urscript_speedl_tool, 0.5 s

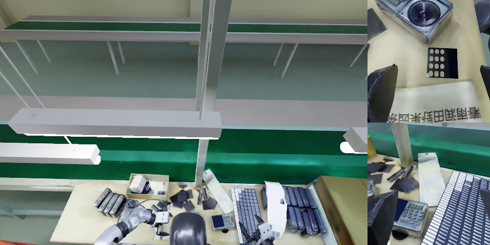R 303 916 255, -37 27 89, 92 3 38, 80. L -67 1017 261, 75 66 -6, -7 -1 -100, 80. Camera 1073, 0 72 69, 100 0 0

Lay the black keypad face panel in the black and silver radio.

speedl(in_tool([0.000, 0.000, 0.000, 0.00, 0.00, 0.00]), a=5) # right
rq_move(0) # right
speedl(in_tool([0.002, 0.014, 0.008, -0.03, 0.02, 0.01]), a=5) # left
rq_move(0) # left
